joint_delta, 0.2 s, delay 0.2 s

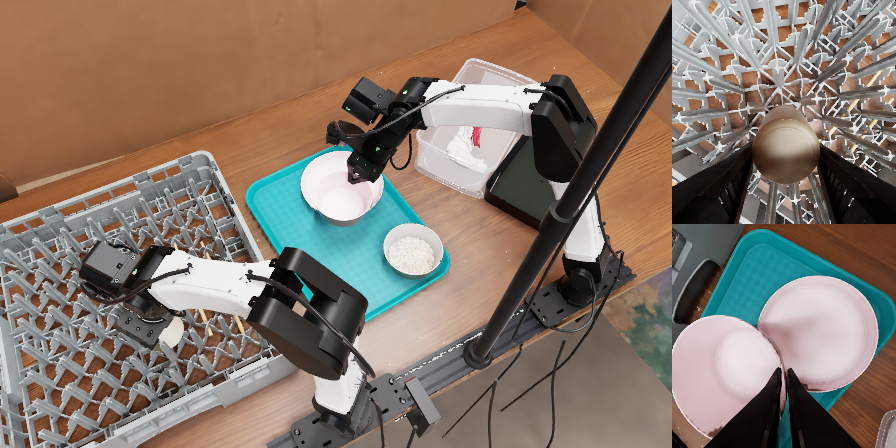R joints 31 119 97 -49 -11 -2, 397 26 103, 19 33 -92, 60 -78 -16, 4. L joints 41 93 67 -43 1 3, 286 481 114, 28 20 -94, 59 -81 1, 61. Camera -155 363 941, 47 -25 -84, -47 -88 0

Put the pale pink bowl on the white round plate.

R441579617444467423496 L498521480530499501460
